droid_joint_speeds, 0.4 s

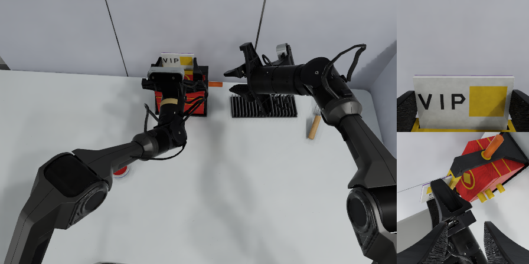R joints 10 112 -96 50 47 30, 493 -95 235, 44 67 -60, -51 -37 -78, 33. L joints -37 136 -94 -49 -50 37, 579 43 193, 100 -1 0, -1 -100 3, 83. Camera 11 -37 827, 50 2 -87, 5 -100 0

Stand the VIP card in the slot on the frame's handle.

[0.00, 0.00, 0.00, 0.00, 0.00, 0.00, 0.66, 0.00, 0.00, 0.00, 0.01, 0.01, 0.00, 0.57]
